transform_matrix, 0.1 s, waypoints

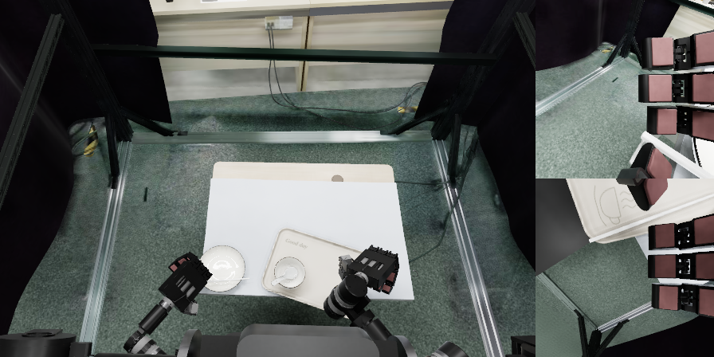R 378 -282 114, 50 23 -84, -6 -95 -30, 32, tips -22 93 160, -36 123 152, -39 144 129, -36 164 103. L 395 353 33, 14 -49 -86, -99 -13 -9, 11, tips -18 -100 154, -33 -116 136, -40 -127 106, -40 -145 80. Camera -5 42 1524, 49 2 -87, 3 -100 0
right matrix: 0.865 -0.056 0.498 0.378 -0.196 -0.953 0.232 -0.282 0.462 -0.298 -0.835 0.114; gripper: 0.032; thumb: -0.022 0.093 0.160; index: -0.036 0.123 0.152; middle: -0.039 0.144 0.129; ring: -0.036 0.164 0.103
left matrix: 0.065 -0.988 0.142 0.395 -0.862 -0.128 -0.491 0.353 0.503 -0.090 -0.859 0.033; gripper: 0.011; thumb: -0.018 -0.100 0.154; index: -0.033 -0.116 0.136; middle: -0.040 -0.127 0.106; ring: -0.040 -0.145 0.080

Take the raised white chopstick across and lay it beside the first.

right matrix: 0.865 -0.056 0.498 0.378 -0.195 -0.953 0.231 -0.283 0.462 -0.297 -0.836 0.113; gripper: 0.031; index: -0.037 0.123 0.152; middle: -0.039 0.144 0.128
left matrix: 0.076 -0.987 0.143 0.394 -0.860 -0.137 -0.492 0.353 0.505 -0.085 -0.859 0.033; gripper: 0.009; thumb: -0.018 -0.100 0.155; index: -0.032 -0.116 0.137; middle: -0.040 -0.126 0.106; ring: -0.040 -0.145 0.081
